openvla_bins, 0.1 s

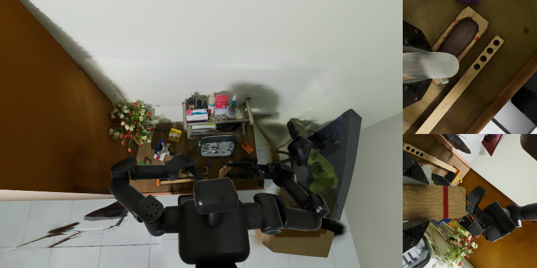R 156 214 1133, -99 -5 13, 0 -93 -35, 54. L -78 245 1283, 4 34 94, -72 66 -21, 39. Camera 1344, 0 -33 -94

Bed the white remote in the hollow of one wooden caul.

129 132 122 128 128 128 31 134 128 128 127 121 101 0
